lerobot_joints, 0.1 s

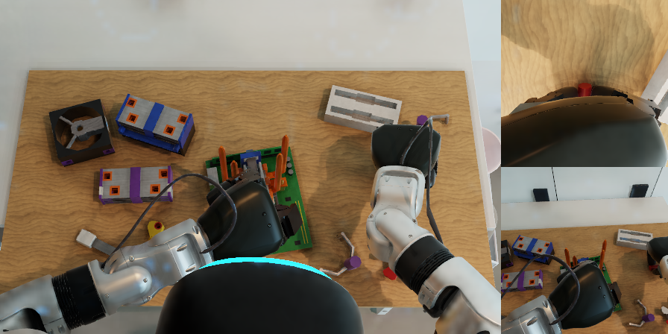R joints -36 -30 57 21 -40 49 10, 352 -163 17, -1 0 -100, 99 16 -1, 12, tips -29 75 133, -27 94 125, -56 40 57. L joints -21 45 -58 -22 85 5 -2, 252 19 90, 51 -5 -86, 20 -96 18, 15, tips 0 72 130, 3 94 132, 43 42 57. Camera 0 0 859, 38 4 -92, 9 -100 -1
{"right_j1.pos": -36.0, "right_j2.pos": -29.9, "right_j3.pos": 57.1, "right_j4.pos": 20.7, "right_j5.pos": -39.9, "right_j6.pos": 48.6, "right_j7.pos": 9.9, "right_grip.pos": 13, "right_thumb_x.pos": -29.5, "right_thumb_y.pos": 75.4, "right_thumb_z.pos": 132.8, "right_index_x.pos": -27.2, "right_index_y.pos": 94.2, "right_index_z.pos": 125.1, "right_middle_x.pos": -56.3, "right_middle_y.pos": 40.4, "right_middle_z.pos": 56.8, "left_j1.pos": -21.3, "left_j2.pos": 44.7, "left_j3.pos": -58.2, "left_j4.pos": -22.3, "left_j5.pos": 84.6, "left_j6.pos": 4.5, "left_j7.pos": -1.7, "left_grip.pos": 16, "left_thumb_x.pos": -0.1, "left_thumb_y.pos": 71.8, "left_thumb_z.pos": 129.8, "left_index_x.pos": 3.5, "left_index_y.pos": 93.5, "left_index_z.pos": 132.2, "left_middle_x.pos": 43.5, "left_middle_y.pos": 42.1, "left_middle_z.pos": 57.1}

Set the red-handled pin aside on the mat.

{"right_j1.pos": -36.2, "right_j2.pos": -36.2, "right_j3.pos": 57.9, "right_j4.pos": 11.0, "right_j5.pos": -40.5, "right_j6.pos": 49.0, "right_j7.pos": 13.8, "right_grip.pos": 0, "right_thumb_x.pos": -29.5, "right_thumb_y.pos": 75.4, "right_thumb_z.pos": 132.8, "right_index_x.pos": -27.2, "right_index_y.pos": 94.2, "right_index_z.pos": 125.1, "right_middle_x.pos": -56.3, "right_middle_y.pos": 40.4, "right_middle_z.pos": 56.8, "left_j1.pos": -21.3, "left_j2.pos": 44.7, "left_j3.pos": -58.2, "left_j4.pos": -22.3, "left_j5.pos": 84.6, "left_j6.pos": 4.5, "left_j7.pos": -1.7, "left_grip.pos": 22, "left_thumb_x.pos": -0.1, "left_thumb_y.pos": 72.0, "left_thumb_z.pos": 129.7, "left_index_x.pos": 3.4, "left_index_y.pos": 93.2, "left_index_z.pos": 132.1, "left_middle_x.pos": 43.5, "left_middle_y.pos": 42.1, "left_middle_z.pos": 57.0}
